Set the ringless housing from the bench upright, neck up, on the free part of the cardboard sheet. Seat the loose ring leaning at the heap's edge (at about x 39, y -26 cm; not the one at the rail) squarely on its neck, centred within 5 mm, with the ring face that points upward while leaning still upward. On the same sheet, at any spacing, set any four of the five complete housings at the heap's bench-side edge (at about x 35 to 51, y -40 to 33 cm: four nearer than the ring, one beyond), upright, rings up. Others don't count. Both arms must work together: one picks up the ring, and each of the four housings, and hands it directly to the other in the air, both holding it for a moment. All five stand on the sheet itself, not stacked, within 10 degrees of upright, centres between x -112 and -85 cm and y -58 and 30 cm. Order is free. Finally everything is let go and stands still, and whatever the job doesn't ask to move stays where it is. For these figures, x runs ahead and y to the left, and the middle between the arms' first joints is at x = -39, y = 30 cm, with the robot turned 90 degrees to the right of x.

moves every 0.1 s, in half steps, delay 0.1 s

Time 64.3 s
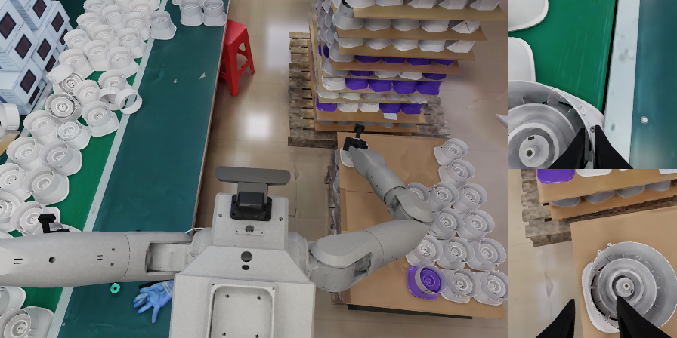C561 R624832478516570569597502475035e630753340 L320781340494576565600501509008e359641275

R498508496 L500500500500500500492
R496506496 L502484500
L504466500
L502448500e535458510
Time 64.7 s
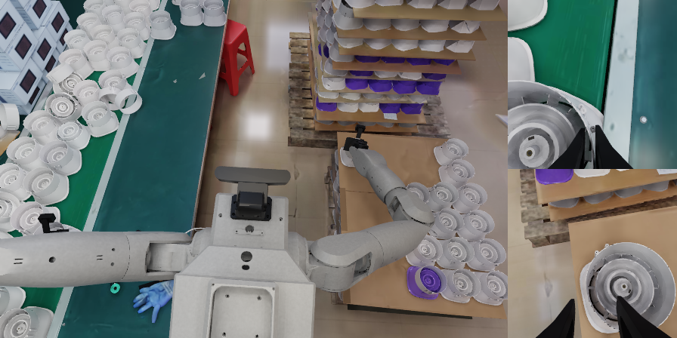C561 R624833477516571569597502475035e630754339 L320779340494576565600500508008e361639275

L500444498e539456512
L500454496
L500464496
L500470500
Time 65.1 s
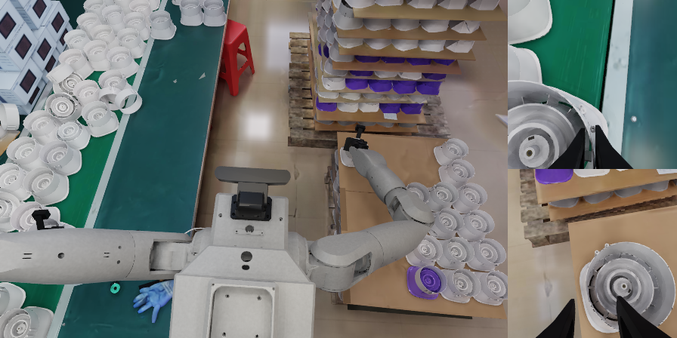C561 R624833477516571569597501475035e630754339 L321770339494576564600501509008e367633276

L500476502
L500480502
L500482500
L500482500e515486509
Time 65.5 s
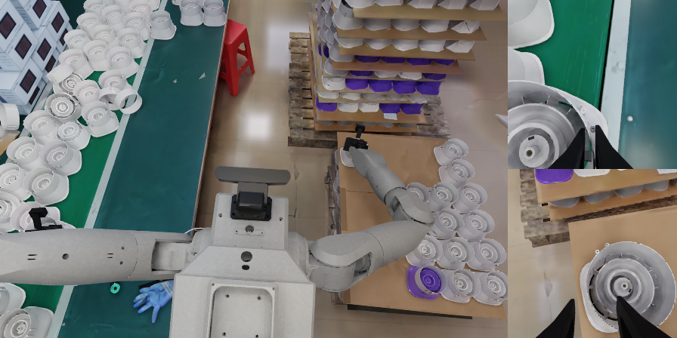C561 R624833477516571569597501475035e630754339 L321766339494576565600501508008e370630275

L500482500e515484509
L500482500
L500486500
L498492502
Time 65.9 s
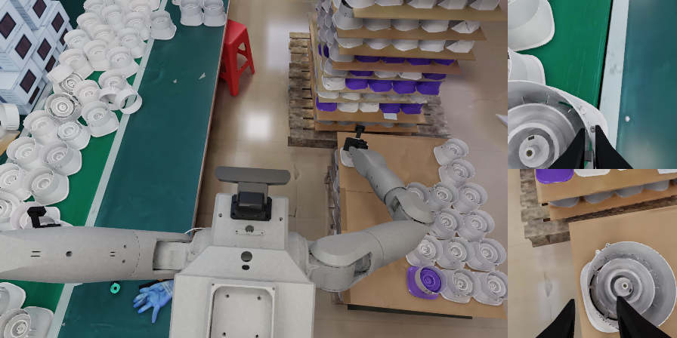C561 R624833477516571569597501476035e630754339 L322763339494576565600501508008e372628276

hold
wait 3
R478480503500490500500 L523496519500510500492
R456460505500482500500 L548492537500520500492
R458460505500484502500 L544492533500518500492
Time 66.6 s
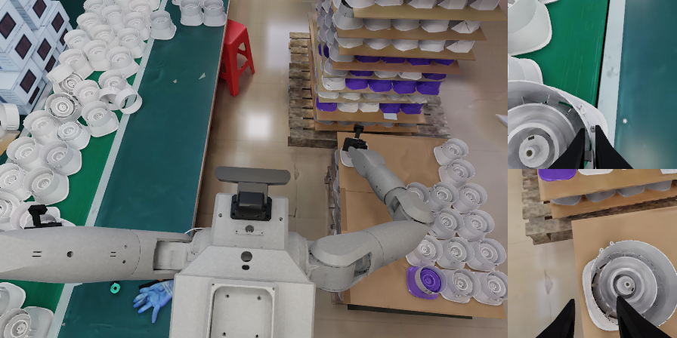C561 R618832476512572568598501482035e631753339 L326763343498576565600501502008e372627277

R464452506502484500500 L542494530500516500492
R466446506502482498500 L548496533500520500492
R460444504500482498500 L555490545500524502492
R452444505500480500500 L555490543500522502492
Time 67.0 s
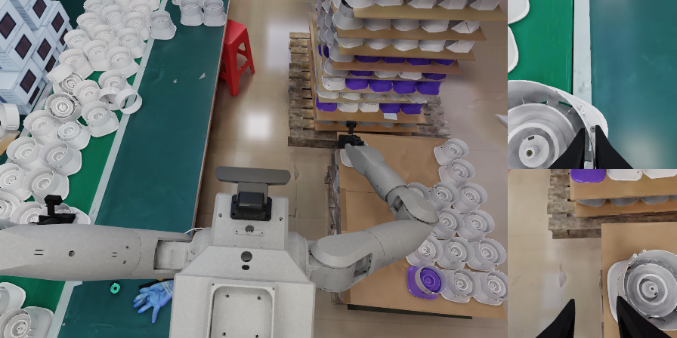C561 R609823478504572569600500494035e632750339 L336761351507576565599501488008e373626279

R446446503500478500500 L558494537500522500492
R450446503502480500500e506492498 L556496537500522500492
R454446501502480498500e504494498 L556496539500522500492
R450450499500480500500 L560496538500524500492
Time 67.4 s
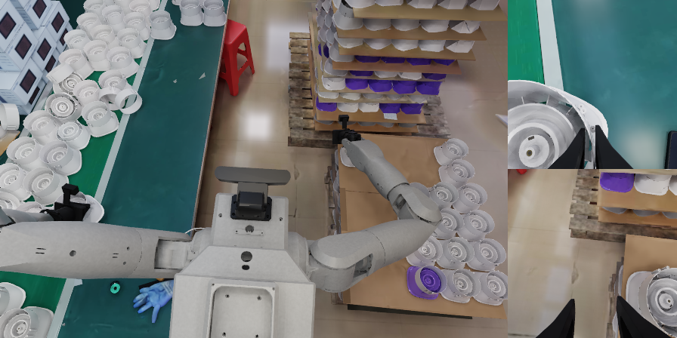C561 R597811479493571570600500510035e633747340 L348760359518576563596501472008e374625283

R447464491498478500500 L558498537498524500492
R445458493500478500500 L560498536498522500492
R445452493500480498500 L560500536500522500492
R448448495500480498500 L562502532500524500492
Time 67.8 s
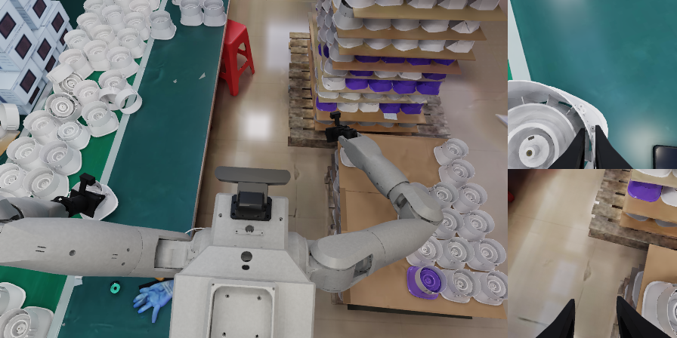C561 R585807476483573566597500525035e634745341 L360758368528576559590502456008e373624286

R446450495502478500500 L560504532500524500492
R443454491502478500500 L562504534498522500492
R445460487500480498500 L562504532498522500492
R443462483500480500500 L564504532500522500492e481514513
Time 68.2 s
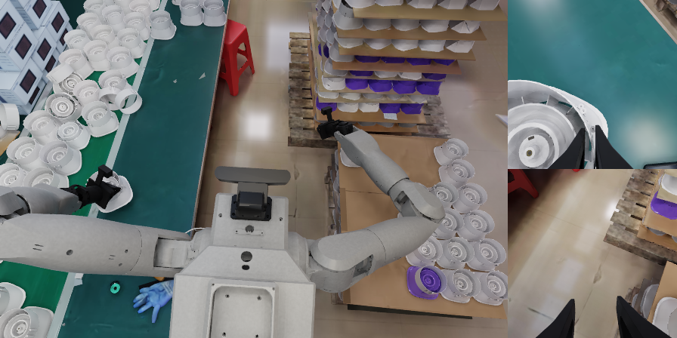C561 R572798474473573562592500540035e634742343 L373758375537576553581502441008e371625290

R441458486500478500500 L562506530500520498492e479516513
R439460484500478500500 L564504532500518498492
R441464484500480498500 L566504532500518498492
R437464482500480500500 L566508528500518500492
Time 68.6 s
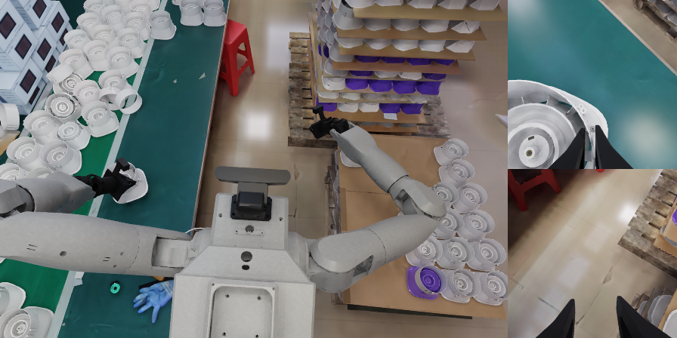C561 R562791471465574558585499553035e634740345 L386758382544576548572502431008e368628295

R433466480500478500500 L564508526500518500492
R433466480500478500500 L566510526498518498492
R435466480500478500500 L566510526498518500492
R437464482502478500500 L564510526500516500492e472528532
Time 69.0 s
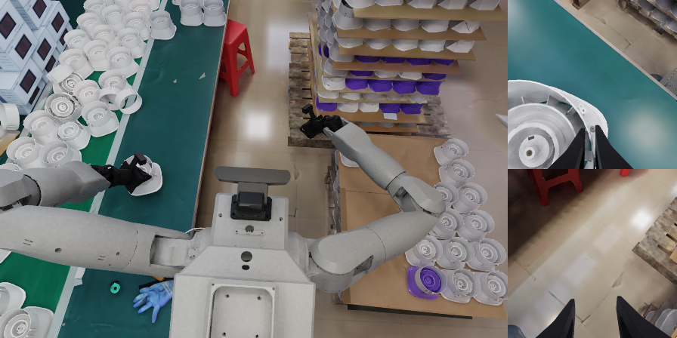C561 R548786466457574551576499565035e632738348 L399759388550576541562502422008e365630302

R435464482502478500500 L566512524500518498492e470530532
R433464480500478500500e492474529 L568512524500518498492
R433466480500480500500e490470531 L566512524498518498492
R435458484502480500500 L563514522498516500492
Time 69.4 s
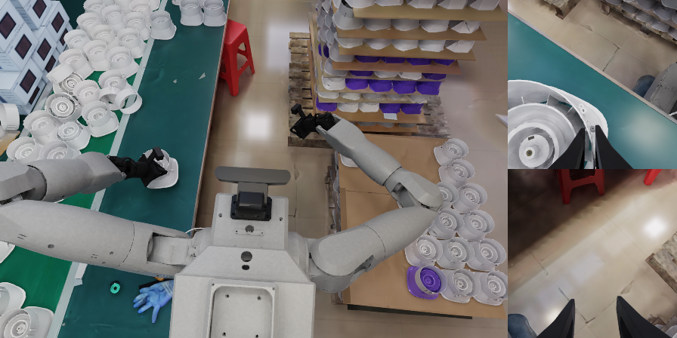C561 R536782461451575543565499576035e630735352 L414761394555576534551502414008e360635310

R433452484502478500500 L565516522500518500492
R435458482502478500500 L565516520500518498492
R433464480500478500500 L563518520498516498492e475542552
R433470478500478500500 L562516524498516500492e477544555
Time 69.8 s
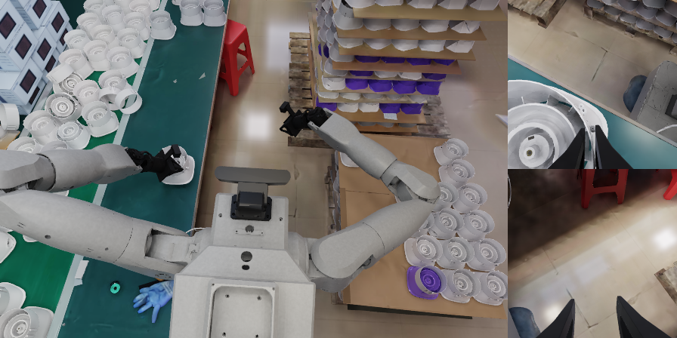C561 R523774457444575536553499585035e627731358 L428763397559576526539501408008e357641321

R435470478500478500500e480466535 L564514524500516500492
R433464478500478500500e478460537 L561516522498516500492
R433454482502478500500 L561518520498516500492
R431450484502478502500 L559518522498516500492
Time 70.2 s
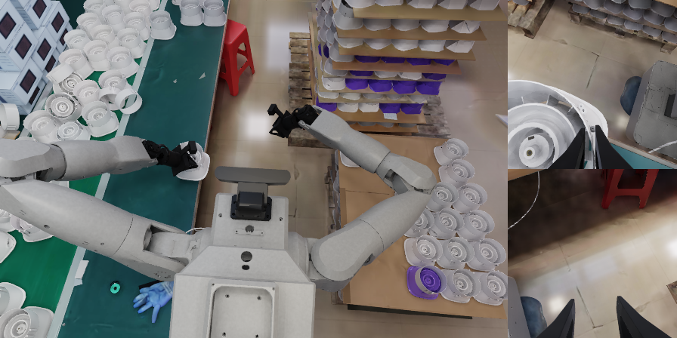C561 R510770452441576526540500592035e623727365 L442764402562576519527501404008e356647333

R431460480502478500500 L559520522498516500492
R433466480502478500500 L559522522498518500492e516528573
R435470480500478500500e468464538 L559520522498518500492e525524575
R435466480500478500500e464460538 L559520522498516500492
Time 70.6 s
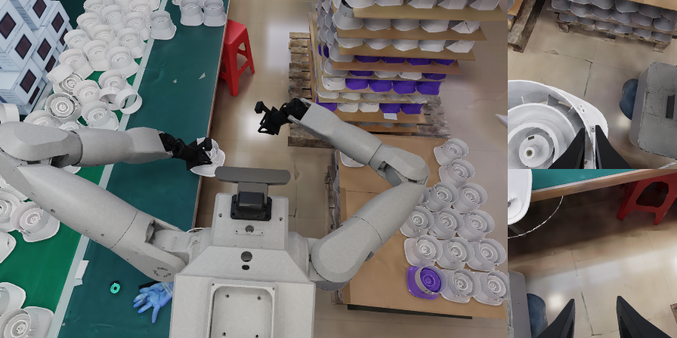C561 R497764447437576516525501597035e617722372 L455766407564576511515502401008e360651348

R435458484502478500500 L561520522498516502492
R435456484502478502500 L559518520498516502492
R457472493502488502500 L535514514498510502492
R478486497502494500500 L525512513498508500492
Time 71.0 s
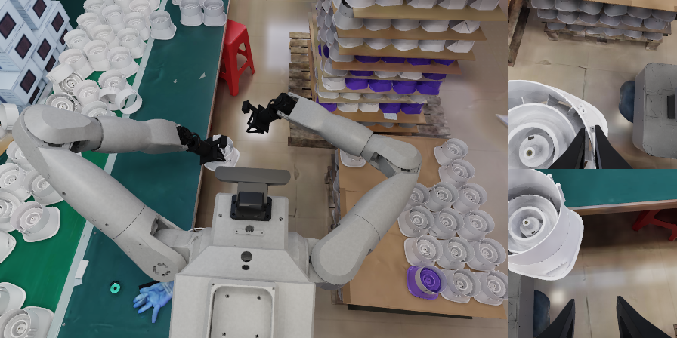C561 R485757443436576507511500599035e611717378 L467768411564577504505501400008e368653360

R486492497500494500500 L529506514500508500492
R492492500 L535504518502508498492
R492492500500496500500 L527506510500508500492
R490490499 L519506509500506500492
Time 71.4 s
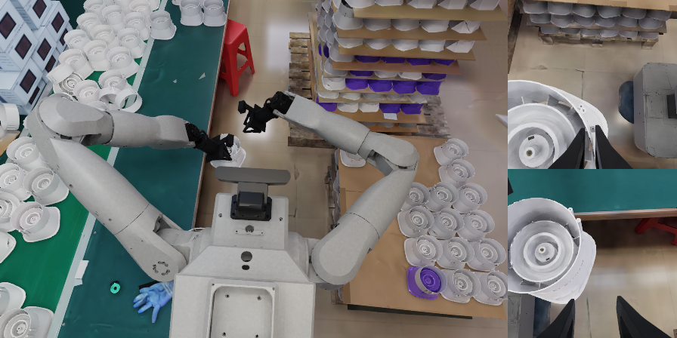C561 R483757442436577505509501600035e609716379 L472769413564577499499500400008e373653366

R490490499 L515504509
R492494500 L515502509502504500492
R494494500500498502500 L515500509
R496494500e498486502 L515500509500504500492
